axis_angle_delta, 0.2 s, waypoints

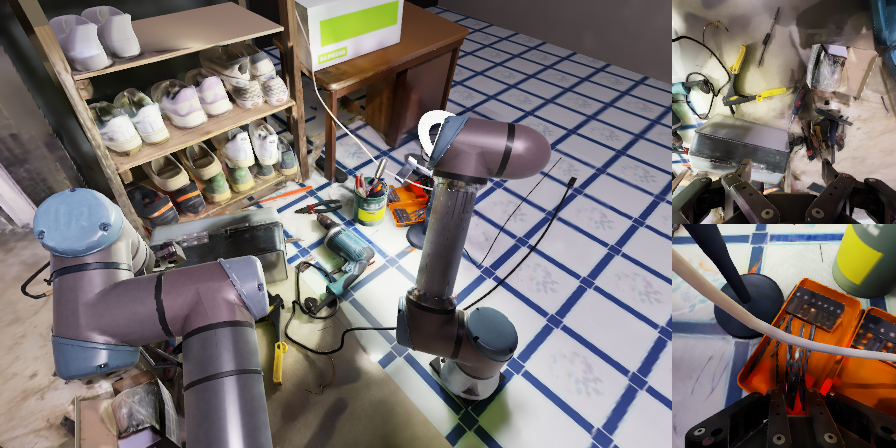R 515 -608 32, -12 26 -96, 98 20 -7, 20. L 378 320 414, 46 0 -89, 0 100 0, 87. Camera -133 232 961, 58 -37 -72, -54 -84 0

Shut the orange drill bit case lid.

right position: 1.0 -1.0 3.0; rotation: 0.52 0.82 0.24 0.4; gripper: 2.0
